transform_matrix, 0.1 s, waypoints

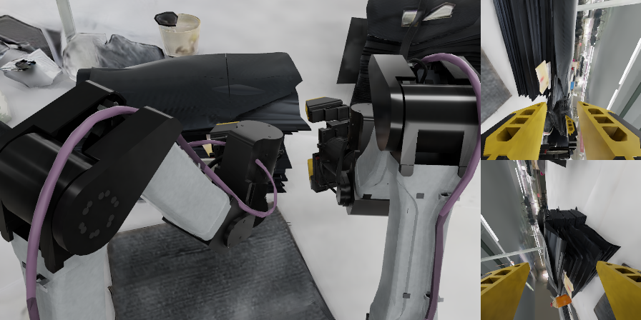R 464 -185 165, 93 22 -29, -28 -6 -96, 94. L 385 -32 216, 96 0 -26, 26 5 96, 42. Camera -257 32 742, 76 -9 -65, -12 -99 1
right matrix: 0.231 -0.285 0.930 0.464 -0.973 -0.060 0.223 -0.185 -0.008 -0.957 -0.291 0.165; gripper: 0.094
left matrix: -0.017 0.264 0.964 0.385 0.999 0.053 0.003 -0.032 -0.051 0.963 -0.264 0.216; gripper: 0.042

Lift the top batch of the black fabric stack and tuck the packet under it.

right matrix: 0.178 -0.329 0.927 0.451 -0.984 -0.044 0.174 -0.198 -0.017 -0.943 -0.331 0.185
left matrix: -0.013 0.354 0.935 0.378 1.000 -0.006 0.016 -0.025 0.011 0.935 -0.353 0.188; gripper: 0.043
